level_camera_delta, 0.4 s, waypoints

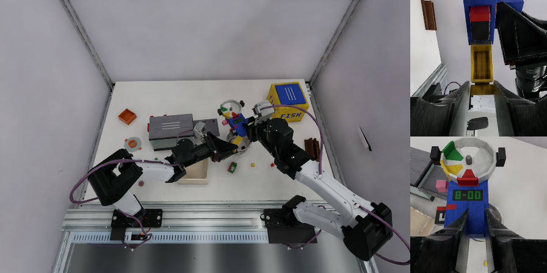R 144 709 477, -42 24 87, 90 0 44, 16. L 92 744 391, 91 -2 42, -2 -100 -1, 29. Camera 966, -2 86 51, 100 2 0

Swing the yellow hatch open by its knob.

R502500501500502501484 L499500500500500500531
